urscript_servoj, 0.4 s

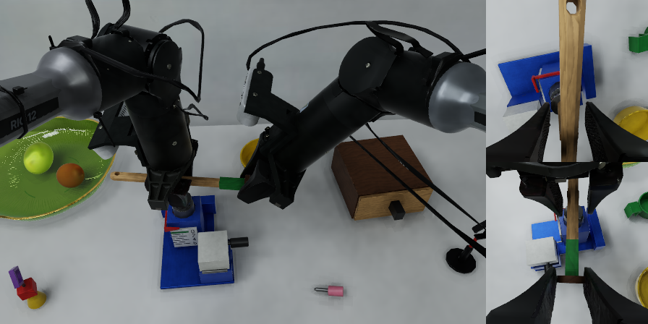R joints 28 113 -88 44 56 -76, 357 19 135, 6 61 -79, 99 -14 -3, 26. L joints -23 112 -91 0 67 -108, 374 114 113, 11 -3 -99, 99 -13 11, 33. Camera 8 25 540, 69 0 -72, -3 -100 -3
servoj([0.4804, 1.9692, -1.5410, 0.7658, 0.9826, -1.3182]) # right
rq_move(188) # right
servoj([-0.3944, 1.9461, -1.5933, -0.0025, 1.1651, -1.8864]) # left
rq_move(171) # left

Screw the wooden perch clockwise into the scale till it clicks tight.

rq_move(197) # right
servoj([-0.3972, 1.9498, -1.5989, 0.0091, 1.1766, -1.8897]) # left
rq_move(182) # left
